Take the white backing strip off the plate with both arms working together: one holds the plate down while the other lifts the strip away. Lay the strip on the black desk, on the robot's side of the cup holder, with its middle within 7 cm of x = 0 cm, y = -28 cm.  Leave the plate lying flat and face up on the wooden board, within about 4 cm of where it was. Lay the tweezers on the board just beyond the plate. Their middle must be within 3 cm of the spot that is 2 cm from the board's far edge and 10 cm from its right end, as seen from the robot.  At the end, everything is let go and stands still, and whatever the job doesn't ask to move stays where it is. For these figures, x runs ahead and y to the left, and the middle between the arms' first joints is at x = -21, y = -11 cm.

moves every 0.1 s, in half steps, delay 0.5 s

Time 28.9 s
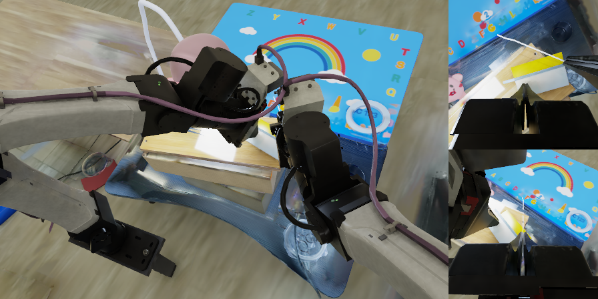C558 R505637336483535592599503516002 L490647341556574537554501416000

R507504478 L497494499
R510502459 L497486499
R524502433499498498499 L497476499
R533510414495496496499 L499466498
R531524425489496495499 L503464501
R538536428485492493499 L497452502503504498500
R545546425482486491499 L492440503508506497500
R547552424480484489499 L493432505508508494500
R551548426482478488499 L494428509512516496526
R548552428482472488499 L498422518517524496526
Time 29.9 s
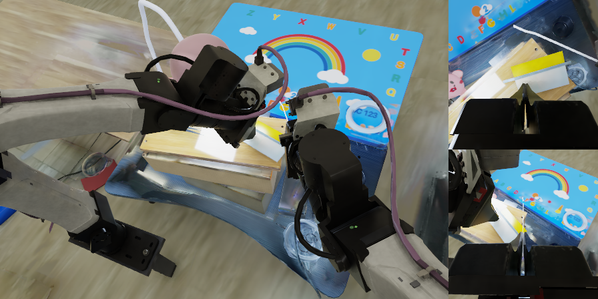C558 R507632329483529594598505517002 L489647340554577535554501416000

R546560432479470488499 L505420525519526492520
R538562432480462489499 L509420528522530492500
R532564434480454492499 L517418532524534489500
R523564438482454495499 L529412538526532485500
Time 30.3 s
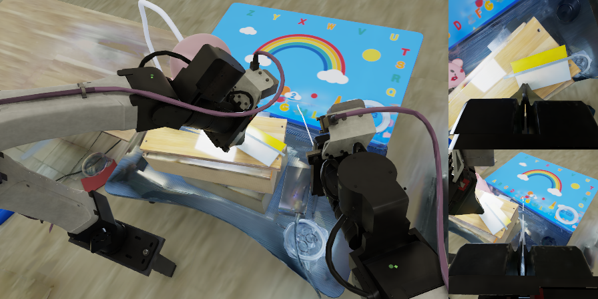C558 R516629320482526595598506517002 L482647337545584531553503415003

R509572438484446499499 L529416543527534484500
R497580443489438502499 L528418544529536485500
R490578451492442506499 L532422543526534482500
R472582463497444507499 L531424544527534484500
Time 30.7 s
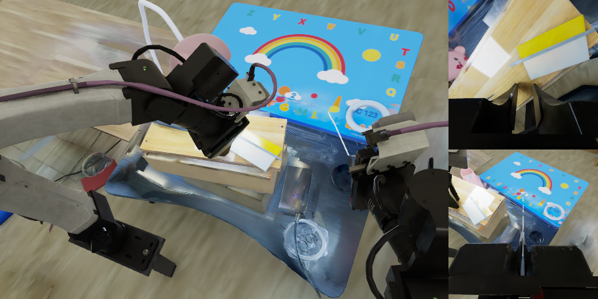C558 R531629313482526595598502518002 L472648334534591524543507410026

R453578474506446505499 L531426544527536484500
R451574482509452506499 L535428547527534484500
R461580486511460505499 L530430547527534484500
R471574493514464500499 L527432550529536485500
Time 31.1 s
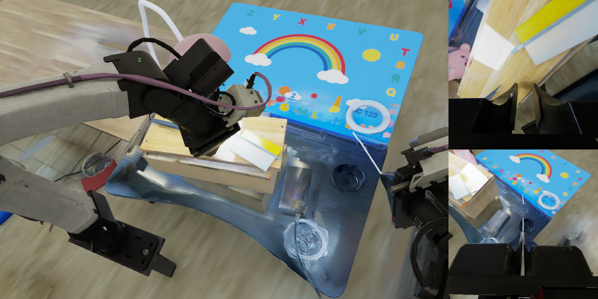C558 R543638307474533591596500528002 L466647334527594519529511405026

R474566498516468499499 L528436548529534485500
R476568497517470500499 L527436550530534487500
R477568499519470499499 L525436553531534488500
R476564497518474502499 L527436554530532487500
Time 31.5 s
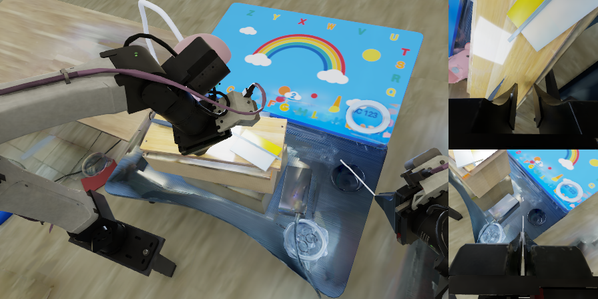C558 R541650304457536583589505545002 L462646335522596516515513402026

R478562500518478502499 L522438557531532488500
R485556506520480501499 L521440558532532490500
R485552506518482502499 L519444560534530489500
R487542506518486502499 L523446562534530489500
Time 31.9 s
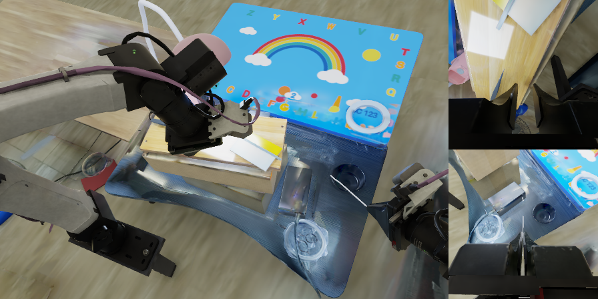C558 R539665304445537575582506557002 L456646334514598512497512401026

R486532505517488503499 L526450562533526487500
R483524500513490505499 L528454561531524486500
R482518498511492509499 L529456560530520484500
R478512493508492512499 L531458556529516482500
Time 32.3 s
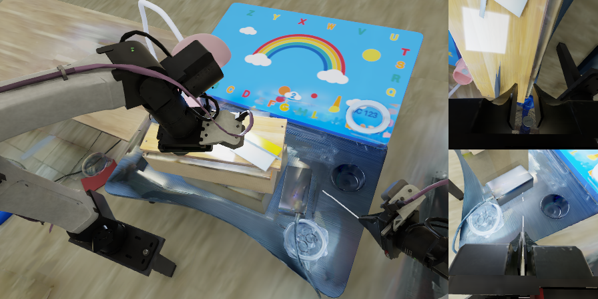C558 R538679303439536571577506563002 L451645335507599510482511402026

R476510490506494513499 L534462557529514482500
R473508489505494514499 L535466558528512481500
R472510488503494515499 L535470561526512482500
R473514485501494516499 L536472563526510482500
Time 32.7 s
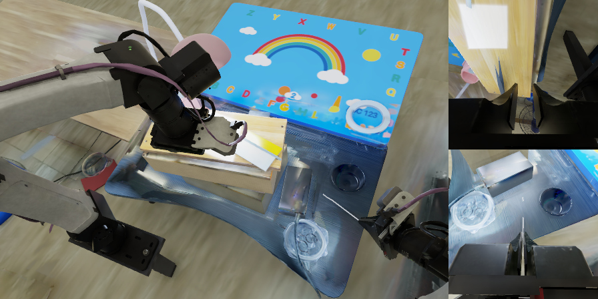C558 R539686304439536570575500566002 L449645336503599511471511405026

R474514484499496516499 L540474562526510482500
R475510481496496515499 L542474558526508482500
R474506479495496513499 L545474554525506480500
R474506479492496513499 L545474554525506480500
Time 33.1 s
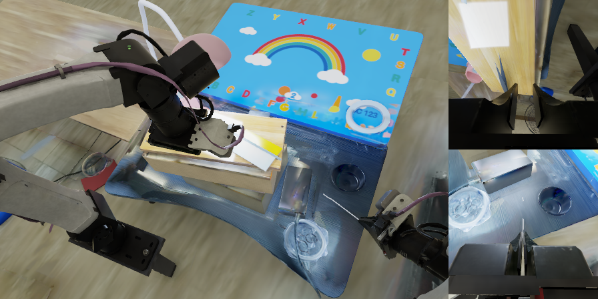C558 R540689306438534571574496567002 L447644338501599512465511407026

R472506478492496513499 L545474551526504477500
R472506478492496513499 L545474551526504477500
R475506478492498513499 L546472553526504477500
R476504480492498513499 L547472550526502477500
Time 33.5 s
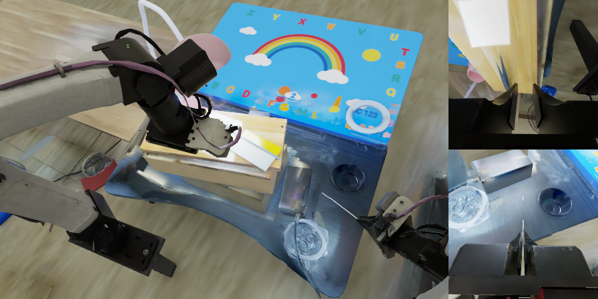C558 R539690306437532571574495567002 L446644340500599512462511408026

R480504482491500511499 L545474544521502478500
R487504485491500508499 L542474537518500480500
R489504488492500506499 L535478529515500483500
R492504488493500505499 L525484519510500486500
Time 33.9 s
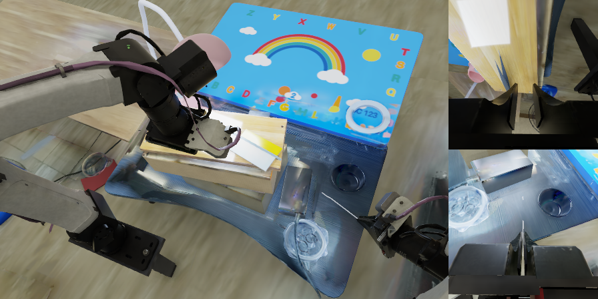C558 R539690306437531571573494568002 L446645340499599513461511409026

R495504493 L514492510506500491500
R498504494 L508494504
R499504496
R499504496
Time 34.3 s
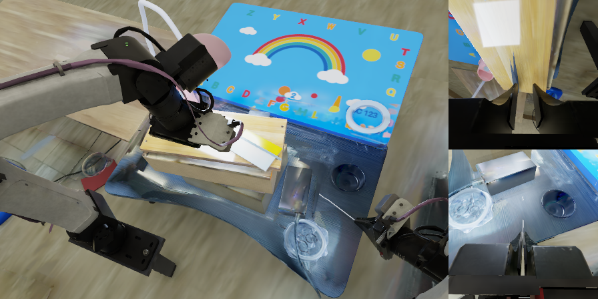C558 R538690306435529570573497568002 L448643343503598518460518410026

R499504496
R501504497
R498504497
R499504498
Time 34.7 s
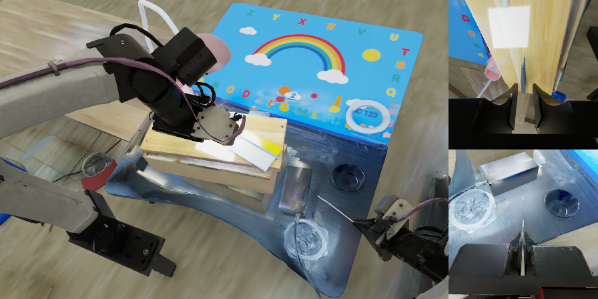C558 R537690305434529570573499569002 L451642346508597523461524411026

R501504497
R502504499
R501504497
hold
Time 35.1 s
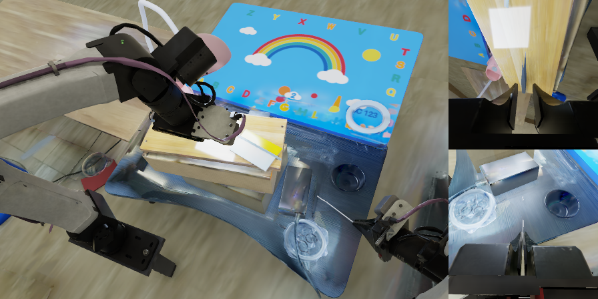C558 R537690305434529570572499569002 L452641346508597523461525411026

hold
R499504498497500499517 L498514504
R499504498497500499517 L497528509
R502502499497500499514 L497540514
L498554511
R503484501 L499556506495504503500
R504466502 L501554504495504503500
R511438502 L501544502495504503500
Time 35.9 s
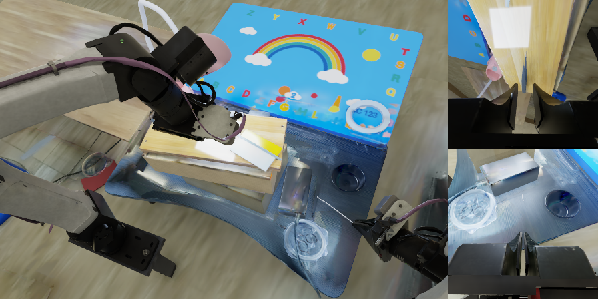C558 R537690305434529570572499569004 L452641346509597523462525411026

R519412506 L500538500495504503500
R517412515513500498500 L498534497495504506500
R523410513514500500523 L497534495493502507500
R530406516514498503523 L494534492493502507500
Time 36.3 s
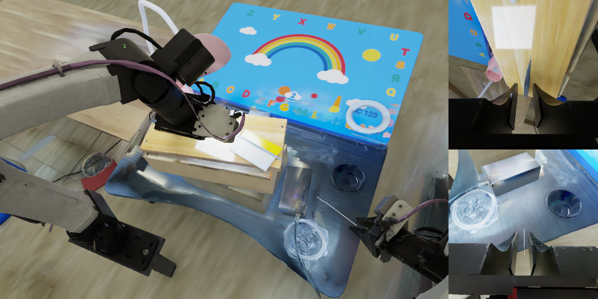C558 R536690304434530569572501569018 L451645349510596525463527411026

R539400522517498500514 L494530492492502506500
R546390524519498499524 L494528492493502505500
R542392515517498500523 L493528490493502505500
R539398514516498501514 L494526492493502505500
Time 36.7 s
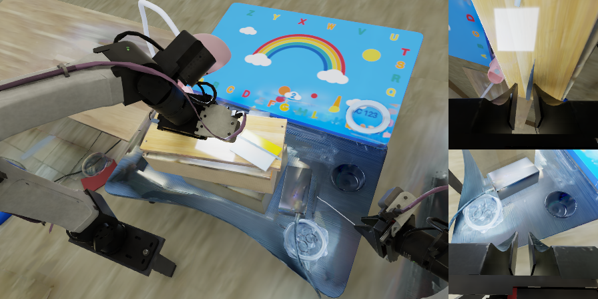C558 R537683302435535567573505568022 L452646350511596526463528411026

R538406513517498500524 L498518494495502503491
R533414513517498500523 L499510496497502502491
R532422515518500498514 L499510496497502502494
R526436516518502498500 L501508497
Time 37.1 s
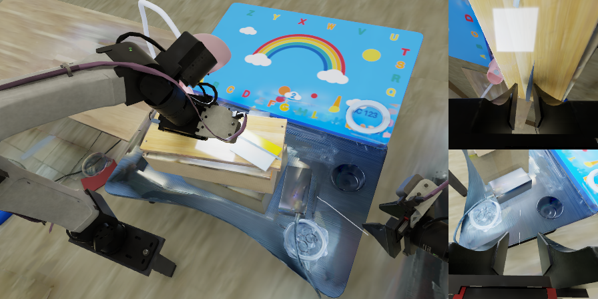C558 R543672303435535567573505568057 L452647350510596525463527411026

R517450518518502498500 L501508497498500501493
R516458520518504495500 L501508497497500499493
R519462524520504494500 L501508497497500499485
R523464526522504492500 L501508497497500499488
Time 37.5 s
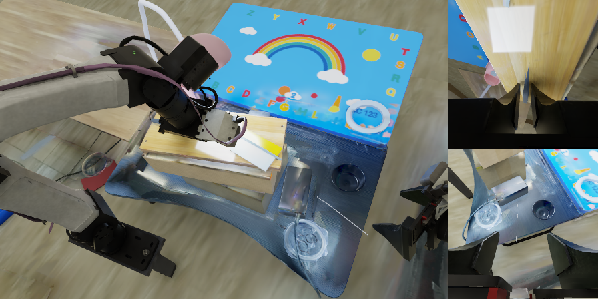C558 R549664303433535566572507569086 L451649350508597524462526411018

R523464526522504492500 L501506497497500499489
R524466527520506491500 L501506497497500499489
R520470525518506495500 L501498497497500499489
R514472520517506496500 L502490499
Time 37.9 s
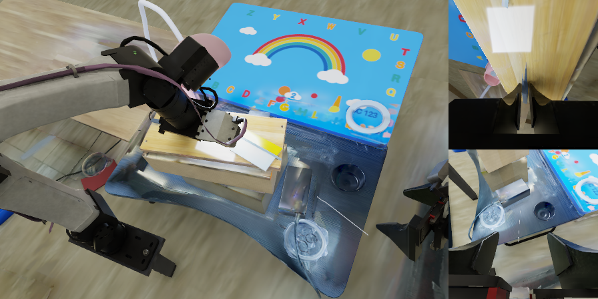C558 R548661302431534564571510570086 L451649350508597524462525411012

R511480516513504498500 L502486499
R507488510509502499500 L502484499
R505494507 L502480499
L503474498
